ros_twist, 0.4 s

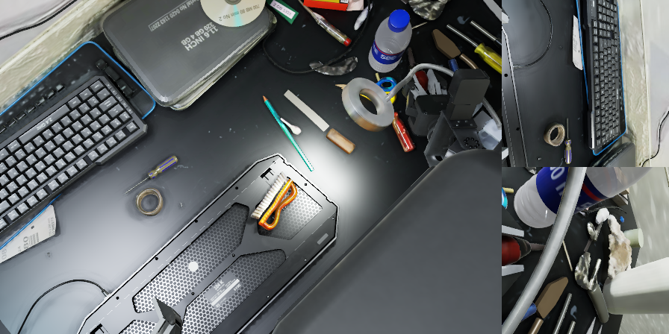R 224 -426 25, 68 -56 -48, -65 -75 -5, 29. L 262 222 120, 81 -15 -57, -16 -99 2, 107. Camera 174 45 879, 16 -15 -98, -68 -73 0

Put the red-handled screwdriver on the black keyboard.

right_twist: {linear: {x: -0.017, y: 0.015, z: 0.028}, angular: {x: 0.00, y: 0.00, z: -0.05}}
right_gripper: {position: 0.016}
left_twist: {linear: {x: 0.000, y: 0.000, z: 0.000}, angular: {x: 0.00, y: 0.00, z: 0.00}}
left_gripper: {position: 0.107}
